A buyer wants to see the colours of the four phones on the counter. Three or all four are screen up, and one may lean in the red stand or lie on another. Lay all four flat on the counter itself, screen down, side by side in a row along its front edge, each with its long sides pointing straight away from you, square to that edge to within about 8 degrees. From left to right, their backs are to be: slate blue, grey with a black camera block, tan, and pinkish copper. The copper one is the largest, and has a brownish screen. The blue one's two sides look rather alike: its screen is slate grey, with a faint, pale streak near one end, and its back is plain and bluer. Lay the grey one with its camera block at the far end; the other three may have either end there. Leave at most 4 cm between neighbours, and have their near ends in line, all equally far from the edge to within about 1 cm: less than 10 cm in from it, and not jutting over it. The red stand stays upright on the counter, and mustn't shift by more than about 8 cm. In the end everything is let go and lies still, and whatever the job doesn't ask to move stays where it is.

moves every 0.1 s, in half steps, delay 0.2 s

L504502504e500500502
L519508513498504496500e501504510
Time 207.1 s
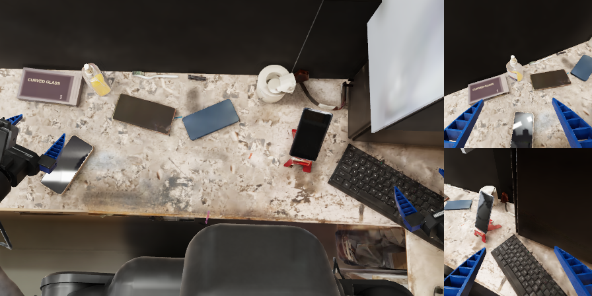C579 R607728278470558576593501537102e597684167 L402730307531557576592503460103e411715203

L542516525498508492500e500506524
L563522540495512490500e502508534
L581528549493516488500e501510546
L602532554493520486500e504510556
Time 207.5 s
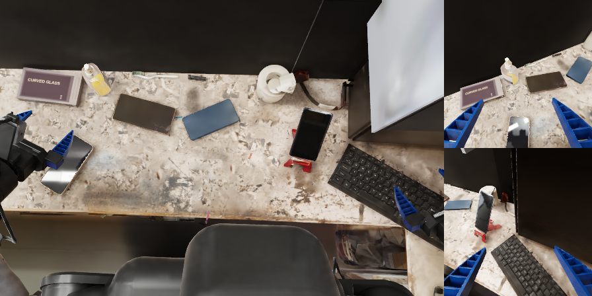C579 R607728278470558576593501537102e597684167 L407732311536557574590499457103e411715206

L620536555491522487500e506510562
L634538554489526489500e506508570
L645538547488528493500e509504576
L651540539486530497500e511500579
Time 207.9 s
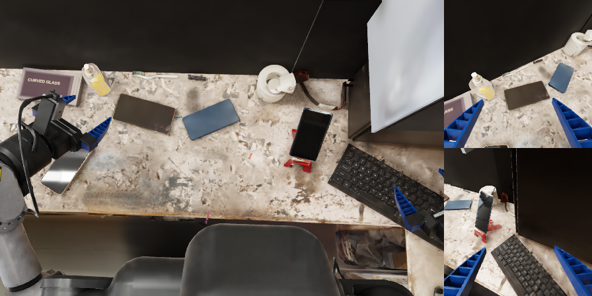C579 R607728278470558576593501537102e597684167 L429739322551557564583487445103e412717217

L654542526486532501500e513496581
L649546515484532507500e517490581
L640550503485532513500e519486581
L626552496487532517500e519482579
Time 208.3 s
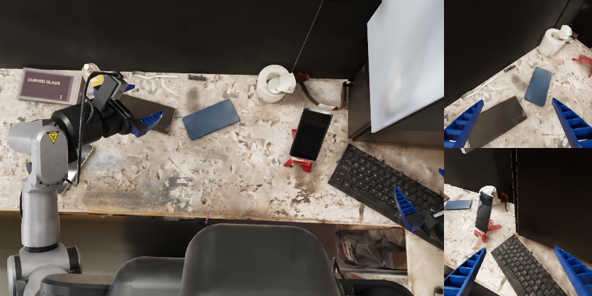C579 R607728278470558576593501537102e597684167 L460748329564562545569479431103e414717233

L605556487489530521500e521478575
L583558483492528527500e520474569
L563558482494526530500e520472565
L543556485498522530500e520470559
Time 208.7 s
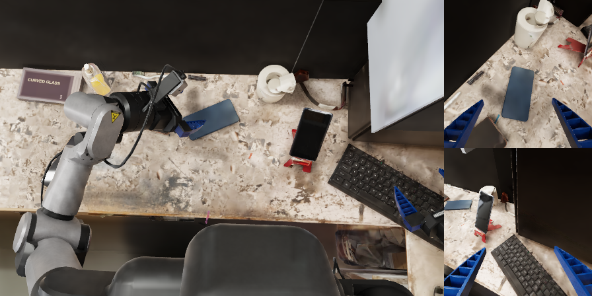C579 R607728278470558576593501537102e597684167 L485760327563574525556480419103e418714249

L521554491500520530500e517470551
L504550494500518532500e517472547
L494542500502514530500e517472541
L488534505504510526500e512476531
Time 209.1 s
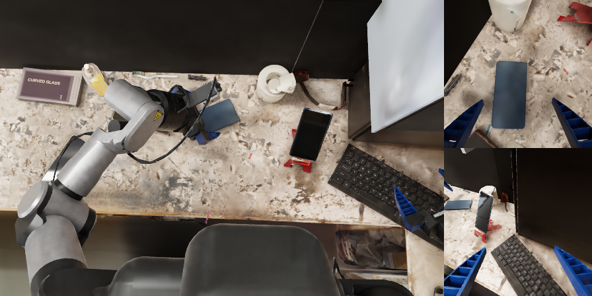C579 R607728278470558576593501537102e597684167 L492772324548587514546489412103e422708260

L484526507505508520500e509480523
L484518507503506516500e505486518
L488512505503502510500e505490510
L496504502e500496504
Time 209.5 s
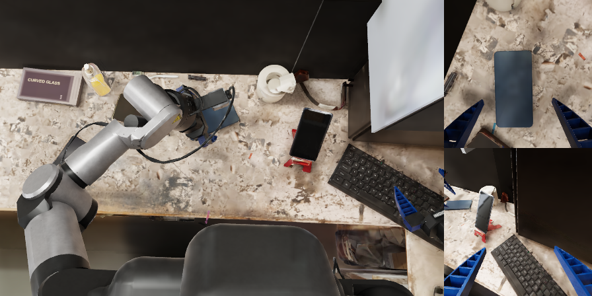C579 R607728278470558576593501537102e597684167 L490778324534593513541498409103e425704266

hold
hold
hold
hold
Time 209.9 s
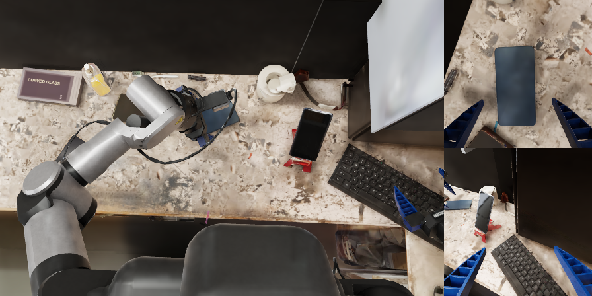C579 R607728278470558576593501537102e597684167 L490779325531594514540500408103e425703267

L500510502
L502522504
L504530502
L506530500
L504528498
L504526498
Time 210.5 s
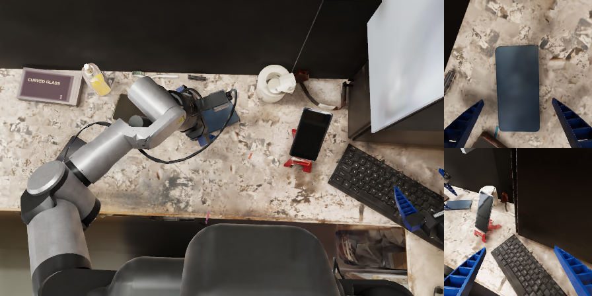C579 R607728278470558576593501537102e597684167 L490783326531594515540501408103e427704267

L504520496
L504516496
L504518498
L502514498
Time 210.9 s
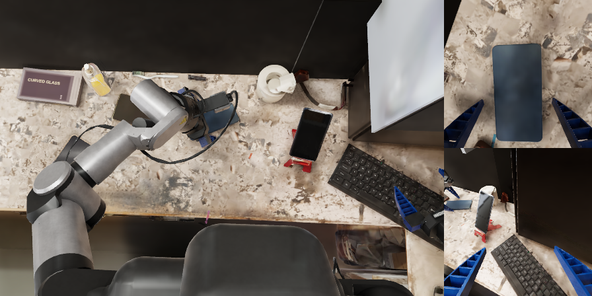C579 R607728278470558576593501537102e597684167 L490787326531594515540501408103e429705267

L502506496498500500460
L504502498498500500460
L504500498498500500464
L504500498500502500481
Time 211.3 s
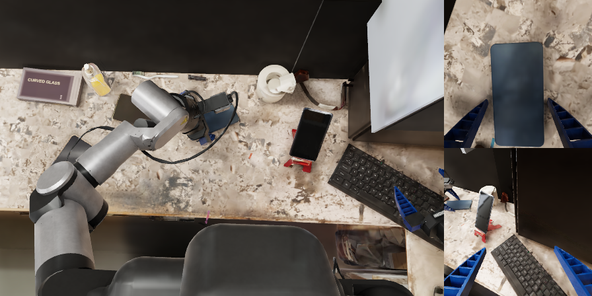C579 R607728278470558576593501537102e597684167 L490789326531594514540501409081e430705267

L504500498500502500481
L502500498500500500481
L502488498
L500476500
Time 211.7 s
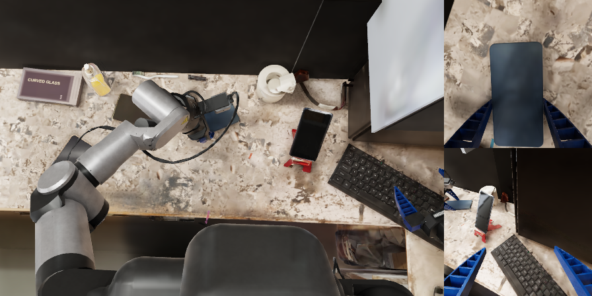C579 R607728278470558576593501537102e597684167 L491789326531594514540501408073e430705267

L496476502
L498474506
L500470504
L498474506
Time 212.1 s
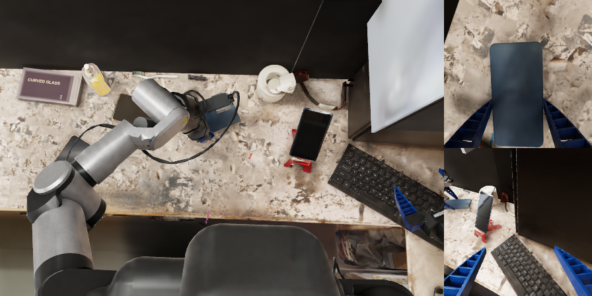C579 R607728278470558576593501537102e597684167 L491786325531594514540500408073e429704267

L498486506
L498494504
L498496504
L498496504
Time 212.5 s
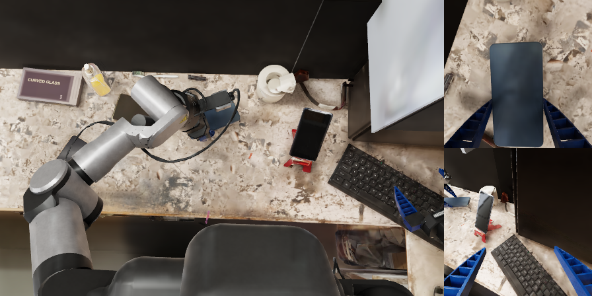C579 R607728278470558576593501537102e597684167 L491783326531594514540500408073e428703268

L498496504
L498496504
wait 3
L494498498500496498490e494502494
L480490495500486498490e479510481
L453482493502474498490e459518460
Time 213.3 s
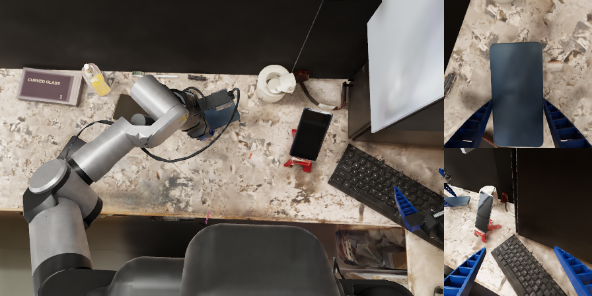C579 R607728278470558576593501537102e597684167 L491782326531594514540500409073e426704267

L430470494506464496490e442522444
L404458496510456497490e433520430
L386448497514452501490e433514422
L382440497518452503490e437508422
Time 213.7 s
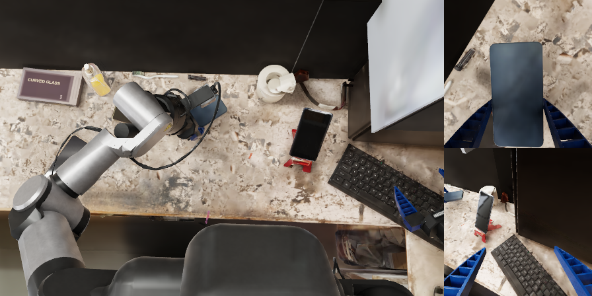C579 R607728278470558576593501537102e597684167 L480776326529593524559502420073e418706259

L387440495518456503490e447502427
L407448492514466503490e460498442
L441468492510480503490e476496463
L478488495504492502490e489498485
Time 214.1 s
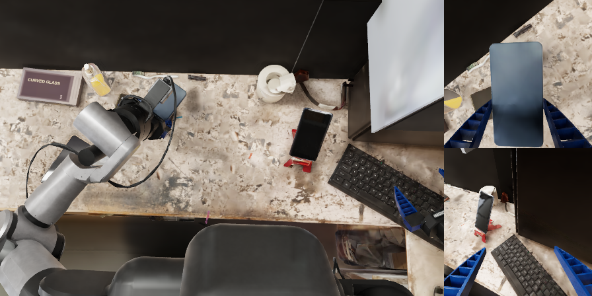C579 R607728278470558576593501537102e597684167 L457763326516589543582512445073e407708245

L496502496
hold
hold
hold
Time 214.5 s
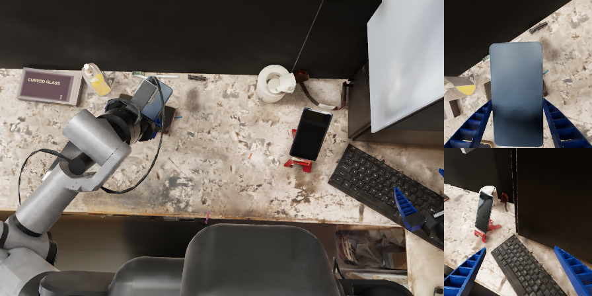C579 R607728278470558576593501537102e597684167 L452760325513588546586514450073e404707241

L493510490498496498490e495502490
L476532463494486496490e488504465
L453560429490472495490e478504433
L439578398486462493490e472500410
L436582374484458493490e471492396
L439574364484460493490e475484393
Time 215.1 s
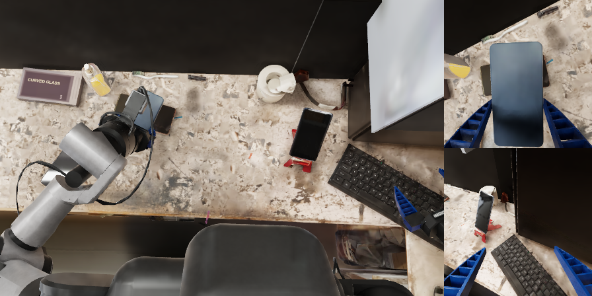C579 R607728278470558576593501537102e597684167 L445768316509589544593508464073e401707232

L450560369484464495490e480478403
L461542392488470497490e487478425
L478524433494484496490e491482452
L492510468496494498490e497492480
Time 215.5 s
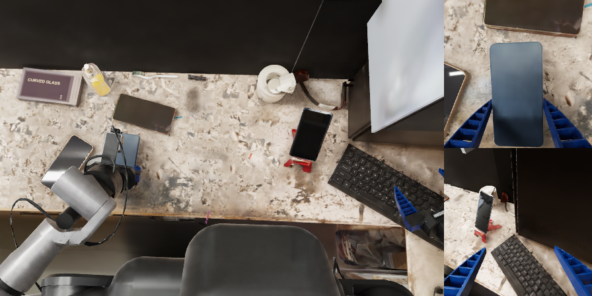C579 R607728278470558576593501537102e597684167 L434781291502593536600501492073e397705214

L498500492
L500500500
hold
hold
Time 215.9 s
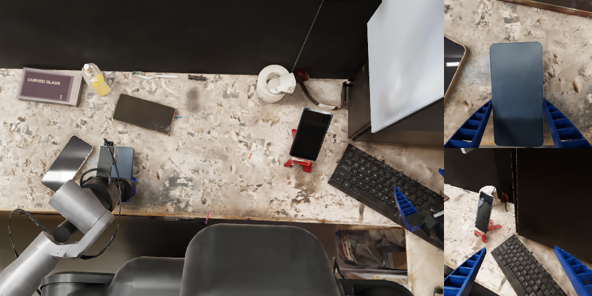C579 R607728278470558576593501537102e597684167 L432783284501594534600500496073e396703208

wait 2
L500512500
L500524500
L502528496
L502522498
L502516498
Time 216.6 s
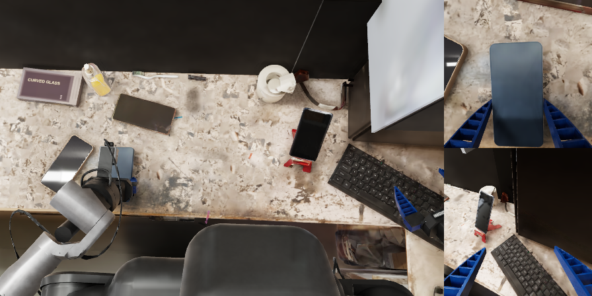C579 R607728278470558576593501537102e597684167 L432786285501594534600500497073e397704208

L502508498500502500514
L502504498500502500513
L500502498500500500510
L500502496
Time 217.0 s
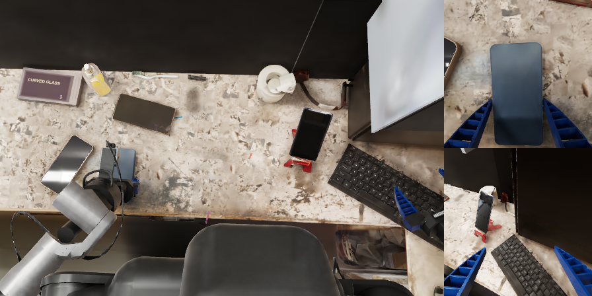C579 R607728278470558576593501537102e597684167 L432789285501594534600500496079e398705208

L500492496
L500480496
L498472498
L498482498
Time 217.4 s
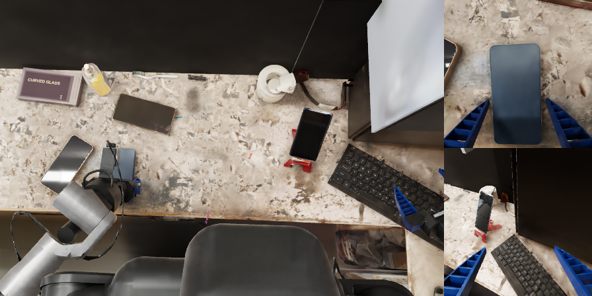C579 R607728278470558576593501537102e597684167 L432788285501594535600500496085e397705208

L498484498498500500518
L498478496498500500518
L498470500500500502510
L498470500
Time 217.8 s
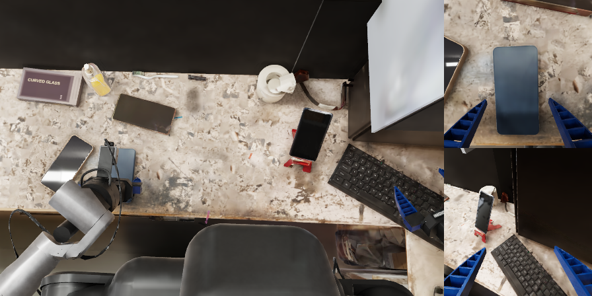C579 R607728278470558576593501537102e597684167 L432783284502594534600500496096e396703209

L498484500e487484509
L498496500e488488507
hold
hold
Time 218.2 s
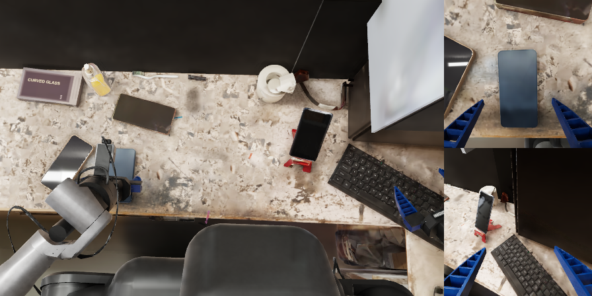C579 R607728278470558576593501537102e597684167 L432779285501594534600501497102e394701210

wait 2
R496502502e500502502
R482508507500494500500e504506508
R463514516500486500500e509514515
R445522523500480500500e514522525
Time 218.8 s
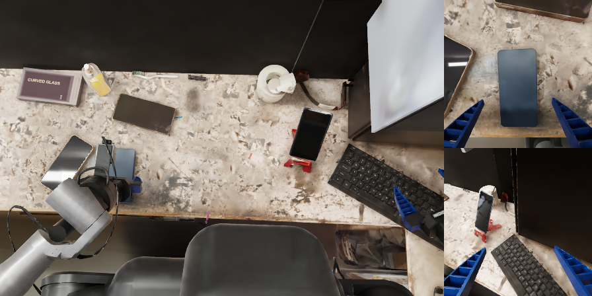C579 R606728278470558576593501537102e597684167 L432779284501594534600501496102e393700210

R426526531500474500500e516528533
R408530532500468498500e519532541
R394530535502462496500e521534549
R382530531502458496500e522534559
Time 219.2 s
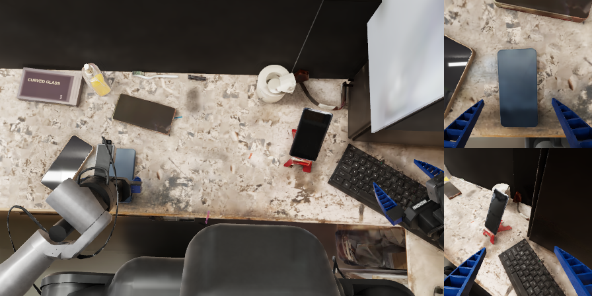C579 R594734283459559570586500551102e600689173 L432779284501594534600501496102e393700210

R374528528504454494500e522534567
R369526522505448490500e523534575
R367524514507444486500e521530583
R370522506509442481500e519526587
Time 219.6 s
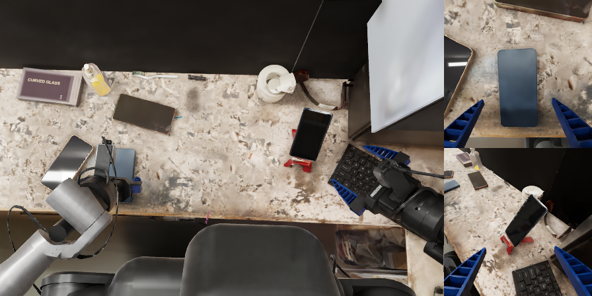C579 R571741289443560555567495574102e604696185 L432779284501594534600501496102e393700210

R377524496511440477500e518520591
R389524491512440473500e516514595
R403524484514440471500e514506597
R419524481518438469500e512498597
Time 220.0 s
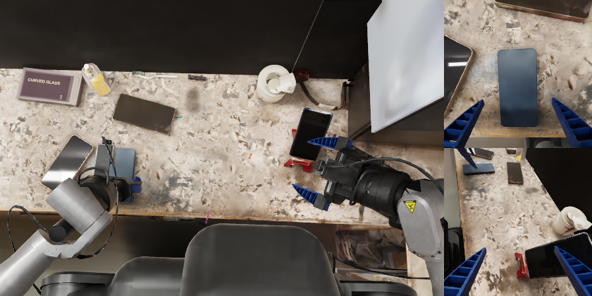C579 R546747289434568533530483594102e608700203 L432779284501594534600501496102e393700210

R439528482520440465500e508490598
R459528485522442461500e506482596
R477526487523442458500e504476592
R496524494525446458500e501468586
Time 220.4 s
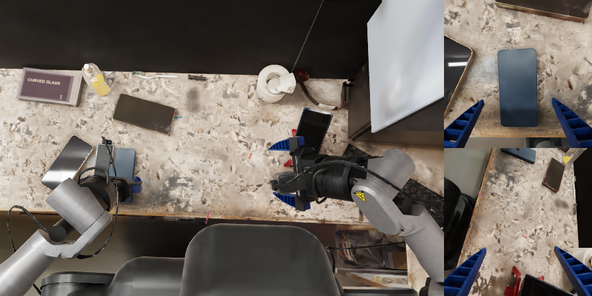C579 R531753286443580516482469593102e610700222 L432779284501594534600501496102e393700210

R510522503525450458500e501462578
R525518510525452458500e499458574
R535510520527456458500e498454566
R544504527527462458500e498452560
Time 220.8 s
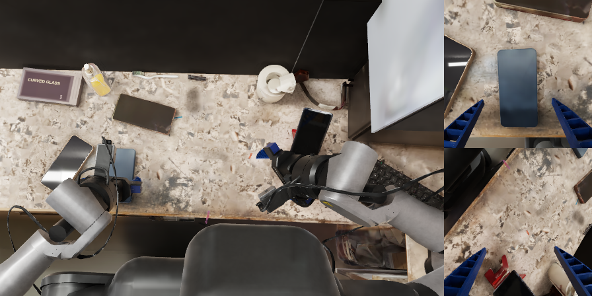C579 R531758286464592514440466572102e611693239 L432779284501594534600501496102e393700210

R546498531526464460500e495452554
R548492535524468462500e497452546
R550488537524472464500e497454540
R548484537522474469500e498456532
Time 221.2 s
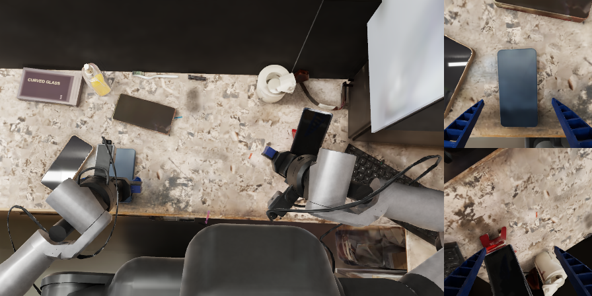C579 R541759291487596526415476546102e610684251 L432779284501594534600501496102e393700210

R544482535518478471500e498458526
R540480534516484475500e497464522
R534480528515486479500e499468516
R529482522511488483500e501474512
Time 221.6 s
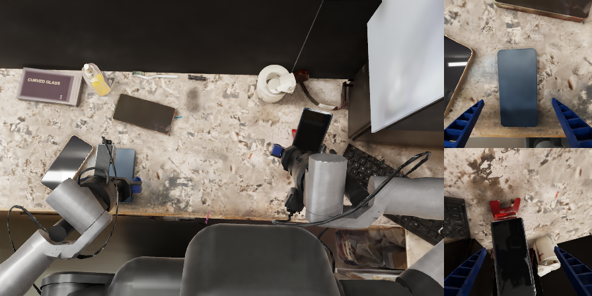C579 R550756299503592539405491528102e610676257 L432779284501594534600501496102e393700210

R519486517507492488500e501480508
R513492509506496494500e498490506
R504496504e500496502
hold
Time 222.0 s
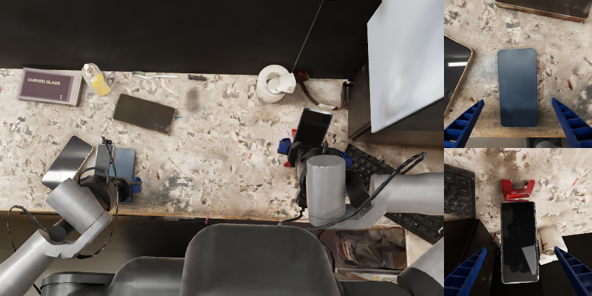C579 R555753303509588546402499521102e609671260 L432779284501594534600501496102e393700210

hold
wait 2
R501506510
R503516518502500498500
R505520522
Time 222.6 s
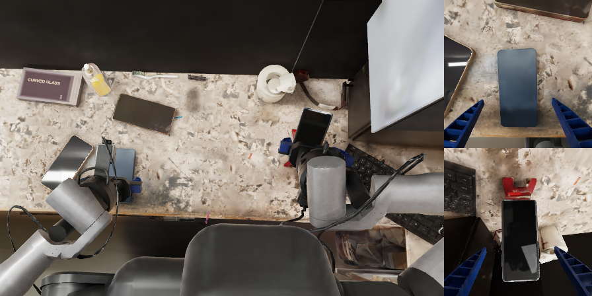C579 R556753304509588547402500520102e609671260 L432779284501594534600501496102e393700210

R503524518500502498500e489494515
R505522520e487490517
R505518522504500498500
R505516518
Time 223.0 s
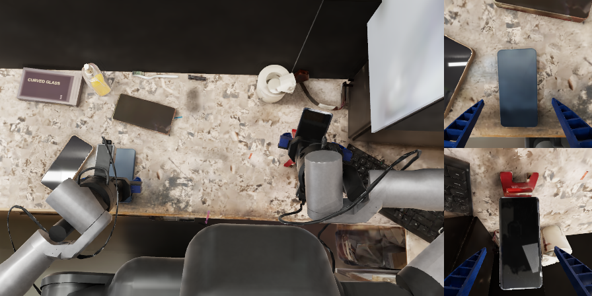C579 R556757308511587548402500521102e608671261 L432779284501594534600501496102e393700210

R503516510
R502510506500500500460
R502506500500500500460e493488512
R502504498500500500466e493486512
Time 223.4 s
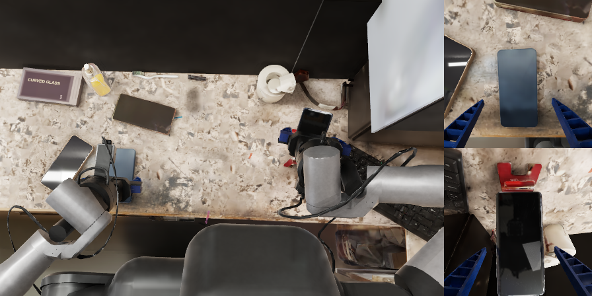C579 R557759311511586549402500522095e607671263 L432779284501594534600501496102e393700210

R502500500500500498483
R500502500500500498493
hold
R502492506
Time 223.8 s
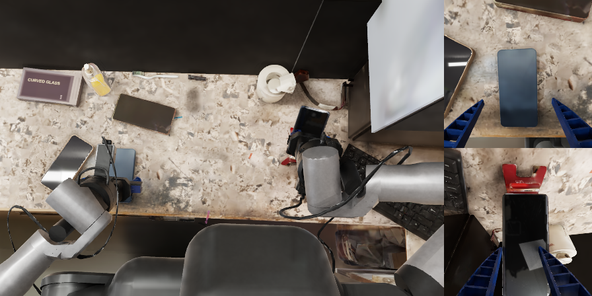C579 R557760311511586549402501522054e606670264 L432779284501594534600501496102e393700210

R503480512
R503476516
R499474508
R498472500
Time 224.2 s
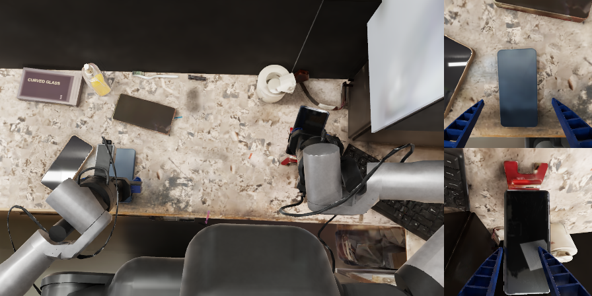C579 R558758313512586549402501522054e606668264 L432779284501594534600501496102e393700210

R500468500e499462508
R500470500e497460510
R498472496
R497474488
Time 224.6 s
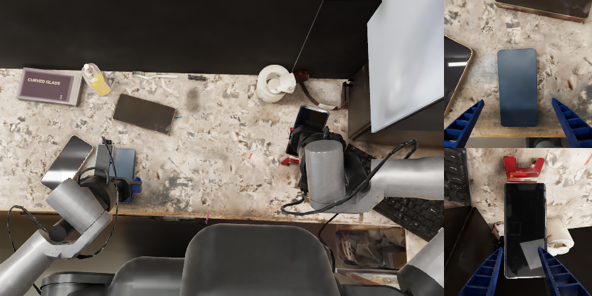C579 R557752313512586549402501522054e606664265 L432779284501594534600501496102e393700210

R499476488
R500486496
R500494500e496484506
Re496486506
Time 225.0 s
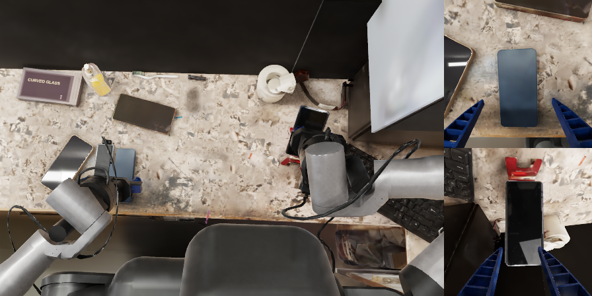C579 R557748311511586549402501521054e607660265 L432779284501594534600501496102e393700210

hold
hold
hold
R489508491498502502500e487496513
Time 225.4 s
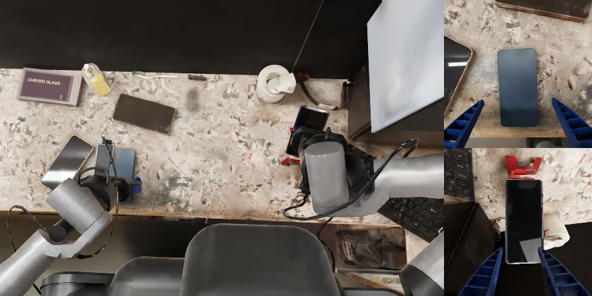C579 R557747311512586549402501521054e605658267 L432779284501594534600501496102e393700210

R474524474496506502500e458486537
R472530466498506498500e435478554
R487520477e443478544
R499506492e473486520
hold
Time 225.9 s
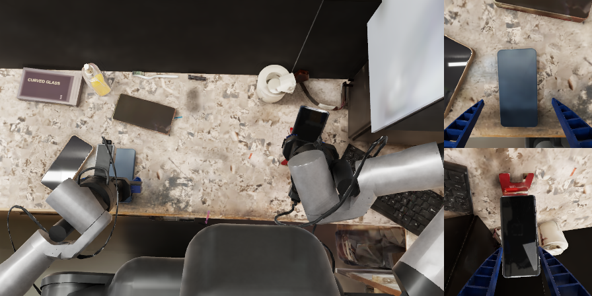C579 R553752306513587547404500526054e599656272 L432779284501594534600501496102e393700210

hold
hold
hold
hold
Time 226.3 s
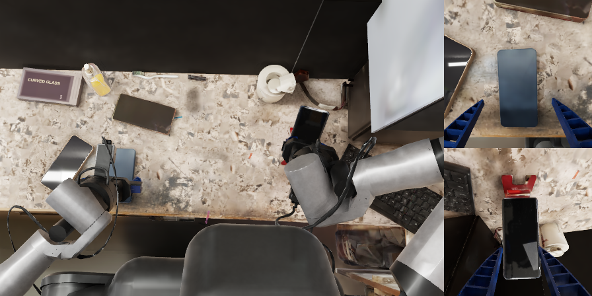C579 R553752305514587548403501526054e596654274 L432779284501594534600501496102e393700210

hold
R498500502500500500540
R498500502500500500540
R503508510502502498535
R507518518502502498516
R509522519502502496506e506532496
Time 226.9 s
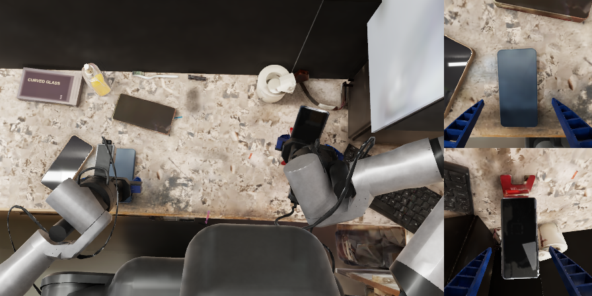C579 R553753306514587548403501525092e596654274 L432779284501594534600501496102e393700210

R509522517e506534496
R507524516
R507522520502502498500
R507518516
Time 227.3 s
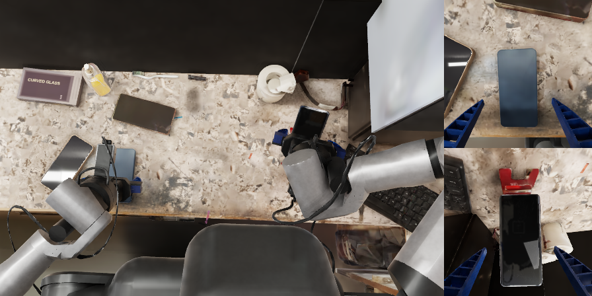C579 R554756310516586549404503526101e596659274 L432779284501594534600501496102e393700210

R505516512
R502510506500502498460e506520494
R502504500500502498460e508518494
R500502498500502502466
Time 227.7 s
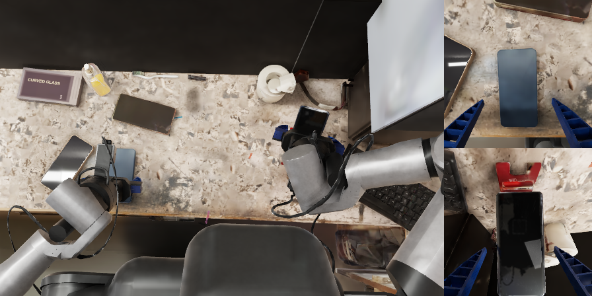C579 R555760313517585550404504527095e595661275 L432779284501594534600501496102e393700210

R502502500500500500481
R502502500500500500481
R502502500500500500481
R502492506
